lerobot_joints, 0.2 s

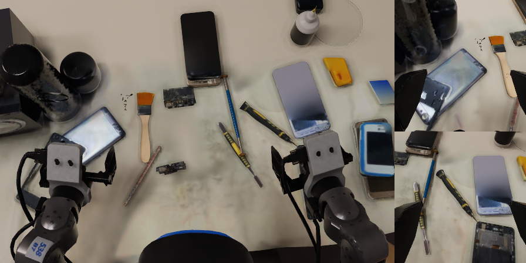R joints -7 -23 -27 -56 56 88 -8, 245 -166 121, 76 24 -60, 27 -96 -4, 82. L joints -7 26 37 -55 -62 93 19, 246 192 111, 80 -13 -59, -13 -99 3, 82. Camera 107 7 958, 19 0 -98, -2 -100 0
{"right_j1.pos": -6.5, "right_j2.pos": -23.3, "right_j3.pos": -26.7, "right_j4.pos": -55.9, "right_j5.pos": 56.4, "right_j6.pos": 87.8, "right_j7.pos": -8.3, "right_grip.pos": 100, "left_j1.pos": -7.2, "left_j2.pos": 26.0, "left_j3.pos": 36.5, "left_j4.pos": -55.5, "left_j5.pos": -62.5, "left_j6.pos": 93.4, "left_j7.pos": 18.7, "left_grip.pos": 100}

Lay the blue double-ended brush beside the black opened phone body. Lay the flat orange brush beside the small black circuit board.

{"right_j1.pos": -10.6, "right_j2.pos": -20.8, "right_j3.pos": -23.6, "right_j4.pos": -53.7, "right_j5.pos": 59.5, "right_j6.pos": 91.9, "right_j7.pos": -15.9, "right_grip.pos": 100, "left_j1.pos": -9.8, "left_j2.pos": 24.7, "left_j3.pos": 32.0, "left_j4.pos": -52.8, "left_j5.pos": -68.2, "left_j6.pos": 94.1, "left_j7.pos": 29.3, "left_grip.pos": 100}
